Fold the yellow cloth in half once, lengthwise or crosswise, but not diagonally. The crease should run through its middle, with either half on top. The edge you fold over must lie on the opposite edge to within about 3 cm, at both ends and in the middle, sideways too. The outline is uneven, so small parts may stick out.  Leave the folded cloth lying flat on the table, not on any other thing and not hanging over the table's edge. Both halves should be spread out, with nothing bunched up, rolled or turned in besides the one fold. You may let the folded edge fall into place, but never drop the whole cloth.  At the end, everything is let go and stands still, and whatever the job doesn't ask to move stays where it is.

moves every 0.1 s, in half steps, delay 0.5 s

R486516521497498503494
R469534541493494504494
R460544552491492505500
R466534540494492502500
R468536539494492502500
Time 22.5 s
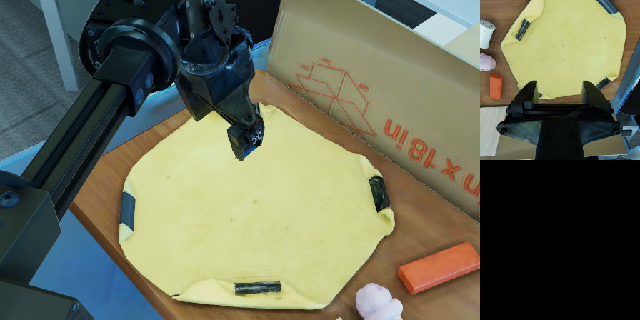C549 R496602347515597519434495575056

R464542545493492504500
R458550553491490505500
R467538535493494504500
R468542533495494504500
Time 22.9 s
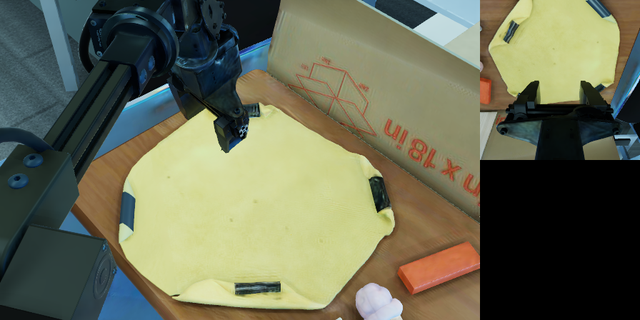C549 R491607354512598515432497574050

R467548542495494504500
R461556548491492505500
R470544530492492502500
R473548527493494504500
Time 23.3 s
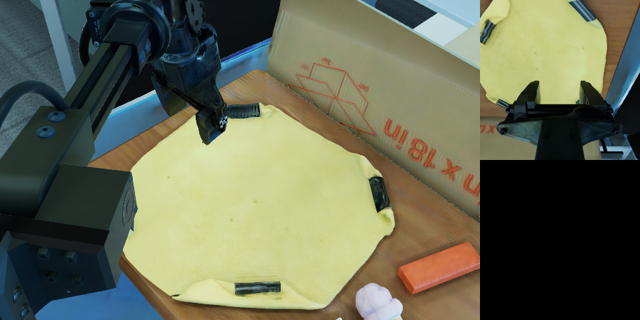C549 R486614362509599511429498571050

R470554532495494504500
R467566535493492504500
R472552524493492504500
R478544517493492504500
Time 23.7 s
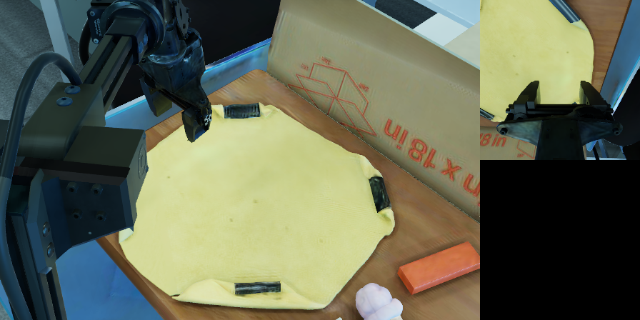C549 R481623370505600507427499568050

R481542514493492504500
R482544510491490505500
R485540505494492502500
R488532502
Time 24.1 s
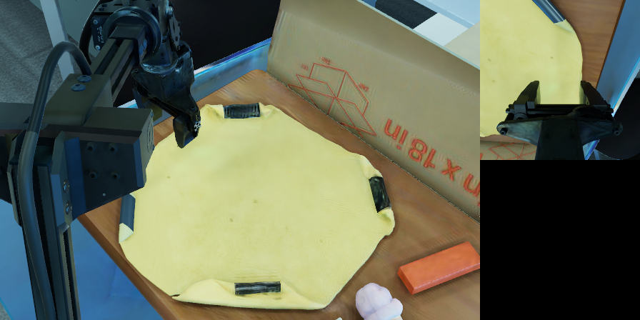C549 R477632375502600503425499567050

R489526504
R490524501
R489522499
R489522499
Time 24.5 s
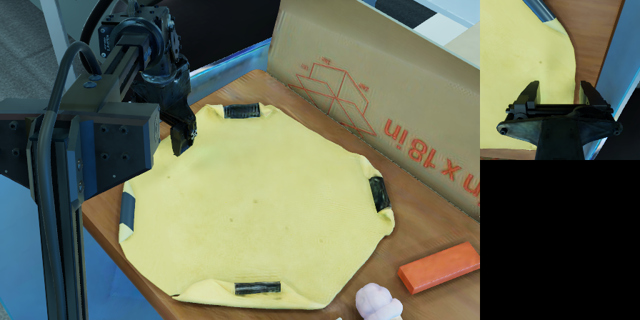C549 R476638378499600500423499564050

R489522499
R491520499
R492514496
R491508497
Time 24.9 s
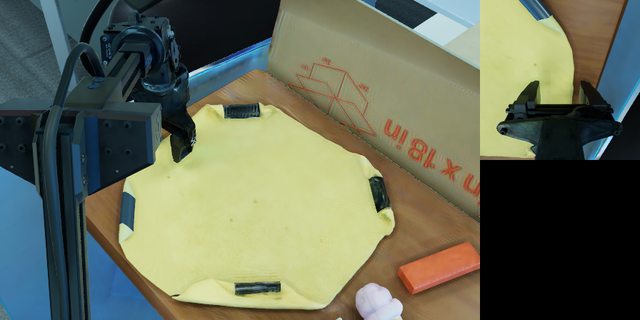C549 R476641379499600501423499564050

R493506498
R491506499
R491506499
R491506499
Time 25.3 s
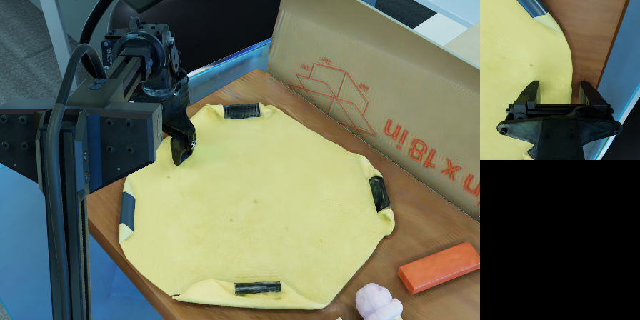C549 R475643380499600501423499563050

R491506497
R491506497
R491508497
R493506498
R491506499
R491506499
R491506499
R492508496
R491506497
R491506497499498498460
R493506498499498498460
R491506499500498500462
R491506499500498500481
R491506497499498498491
R492506496497498499491
R493506498498498501491
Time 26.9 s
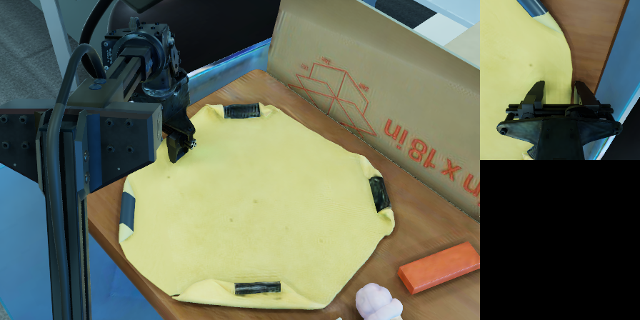C549 R475643380499600501423499563018

R491508499
R491508497
R492508496
R492508496
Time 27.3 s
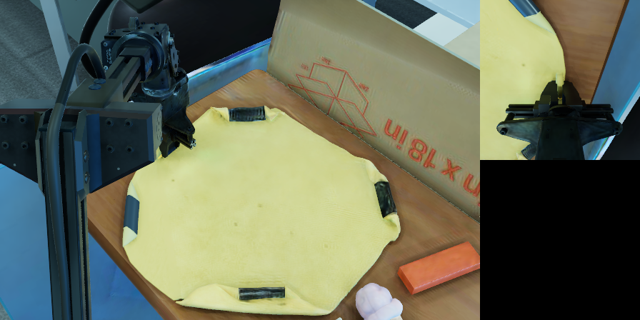C549 R475644380499600501423499563009

R492508496
R492508494
R492508496
R491506497
R491506497
R492508496
R492506496
R492508496
R492508496
R491506497
R492506496
R492508496
R491506497
R496470493
R498434492
R504412486503500501492
R513396488510500505492
R526394475513502508492
R538398467511504509492
R550408457512506511492
R555418454515506514492
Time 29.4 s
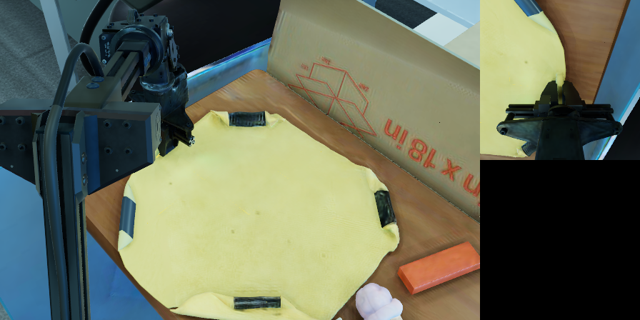C549 R475636378498600498422500563009

R561426447516508516492
R566432442516508516492
R564462442512508513492
R562488445512508511492
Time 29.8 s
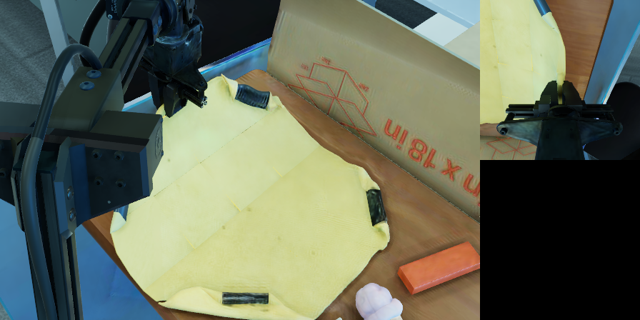C549 R481616373491599506424489564009

R548502453507506510492
R544520459505506509492
R542536460504504507492
R544544459504506507492
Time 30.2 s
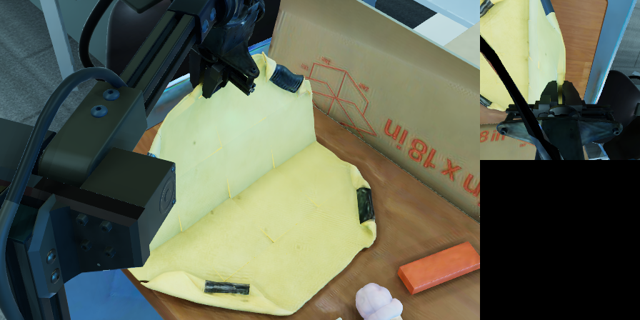C549 R494603363480596518428473564009

R544544459504508505492
R542548460504506505492
R542552460502506506492
R523534474501506504492
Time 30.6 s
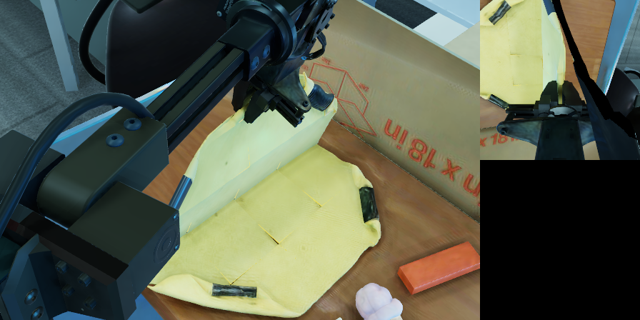C549 R503607355473594522431466564009

R524538476
R530548470498502501492
R534554466494504502492
R532548467495506504492
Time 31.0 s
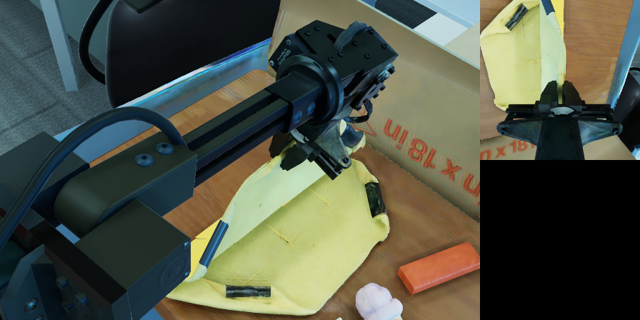C549 R511614347471592527434461564008

R526540471
R521534474
R515528481
R510524486
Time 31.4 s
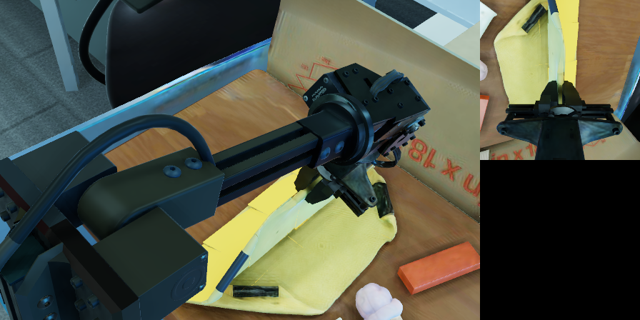C549 R518621342471592527436460565008

R507524487
R505524488
R503522491
R503520491
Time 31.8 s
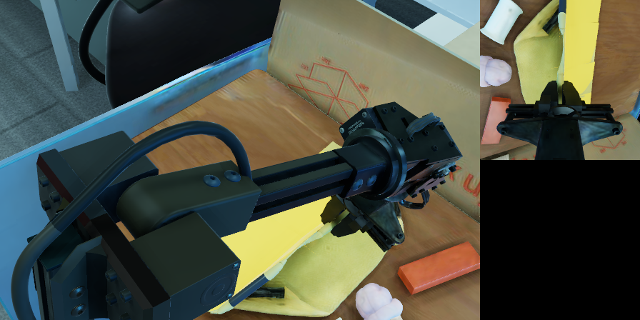C549 R523627338471592527437460566008

R503520491
R503518491
R500514494
R497512497
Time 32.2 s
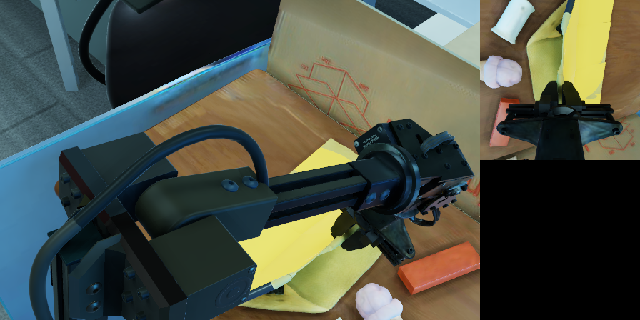C549 R525629336471592527437460566008

R495510497
R494510495
R495510497
R497508497
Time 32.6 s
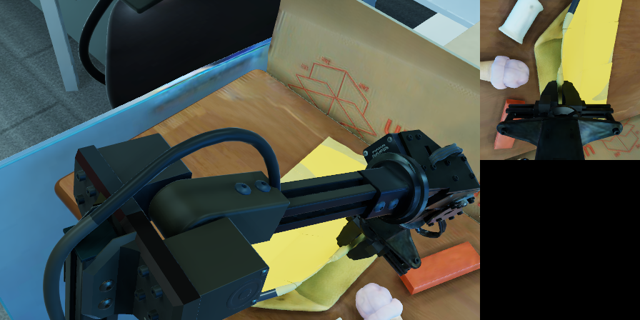C549 R526631335471592527436460566008

R495508497
R495508497
R497508497
R497508497
R493508498
R495508497
R497508497
R495506497498502501517
R497504497498502501517
R495478497498500501513
R495454497
R495424497
R500400500
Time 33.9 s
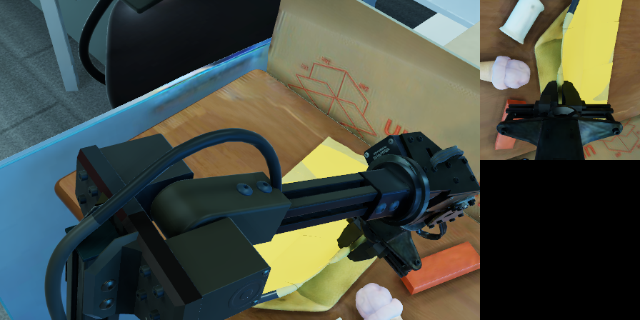C549 R526631335471592527437460566011

R500436500
R501478497
R499500496
R496504495
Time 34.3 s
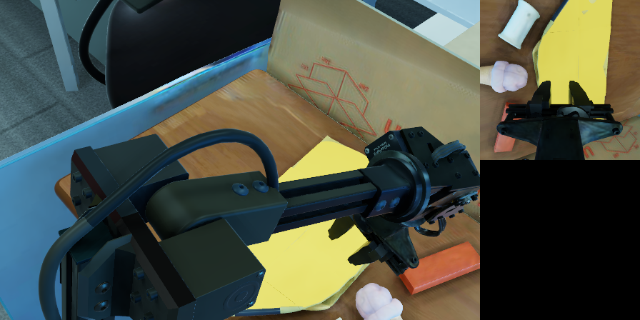C549 R525624335467591526439458567023

R499502496
R496504495
R496504495
R497502497
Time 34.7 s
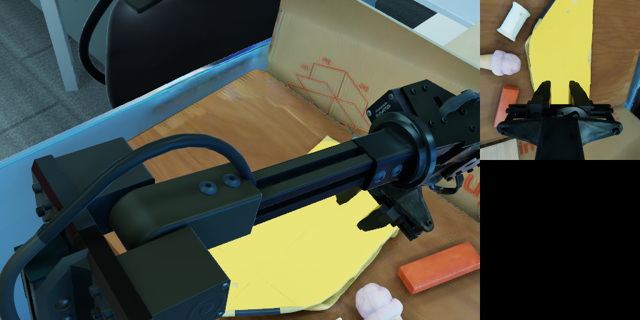C549 R525616335469591528437459566023

R497502497
R499502496
R499502496
R496504495
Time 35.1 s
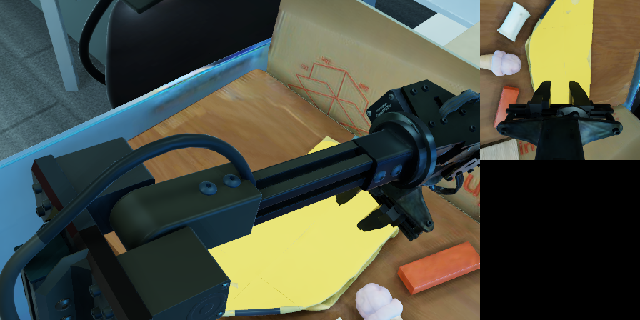C549 R525616335469591528437459566023

R496504495
R499504496
R499502496
R499502496
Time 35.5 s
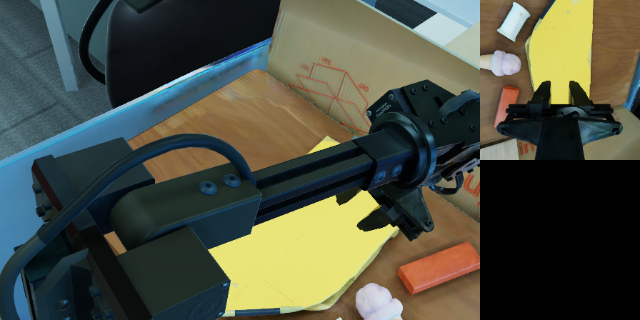C549 R525616335469591528437459566023

R497502497
R496502495
R499502496
R499502496
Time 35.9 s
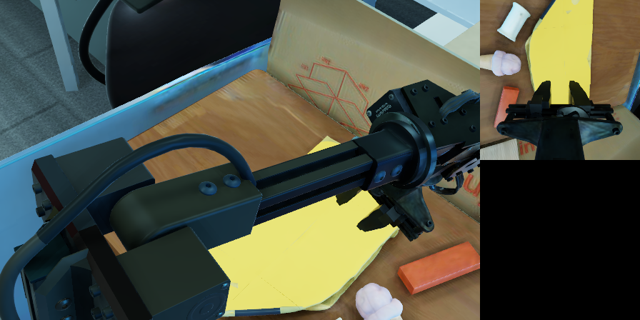C549 R525616335469591528438459566023

R497502497
R496504495
R499504496
done
